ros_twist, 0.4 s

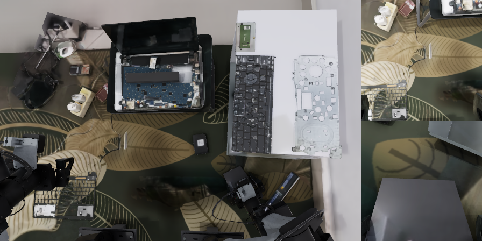R 198 -293 15, 72 36 -59, 47 -88 4, 95. L 279 225 444, 43 -1 -90, -3 -100 -1, 98. Camera 282 -194 1091, 15 12 -98, 0 -99 -12

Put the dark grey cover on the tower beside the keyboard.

right_twist: {linear: {x: 0.001, y: -0.003, z: 0.000}, angular: {x: 0.00, y: 0.01, z: 0.00}}
right_gripper: {position: 0.096}
left_twist: {linear: {x: 0.000, y: 0.000, z: 0.000}, angular: {x: 0.00, y: 0.00, z: 0.00}}
left_gripper: {position: 0.098}
